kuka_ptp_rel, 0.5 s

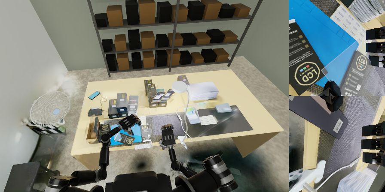R joints 100 -65 -127 -72 79 -54 -78, 480 -263 64, 29 -26 -92, -73 56 -39, 75, tips -112 -54 138, -131 -139 138, -106 -159 138, -81 -177 130. L joints -106 -93 -114 72 -71 -57 -81, 550 38 111, -4 2 -100, 95 -30 -4, 87, tips -109 49 141, -143 153 135, -114 169 135, -88 188 129. Camera -127 -38 1317, 68 -4 -73, -10 -99 -3

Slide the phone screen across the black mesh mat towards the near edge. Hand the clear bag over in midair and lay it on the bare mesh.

R: PTP_REL {A1 2.38, A2 0.26, A3 -5.07, A4 11.32, A5 -5.02, A6 -7.39, A7 10.22}
R: GRIP(74.6)
R: SET_thumb({thumb_x 0.6, thumb_y -3.0, thumb_z -1.7})
L: GRIP(86.0)
